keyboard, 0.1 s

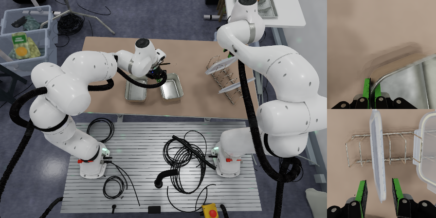R 368 841 697, 11 99 8, 44 2 -90, 40. L -21 1029 633, 21 98 -1, 98 -21 -3, 8. Camera 1080, 1 92 39, 100 -1 0

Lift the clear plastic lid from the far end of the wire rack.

R> d7 f9 w1 i1 j4 x1 L> d1 f4 x7
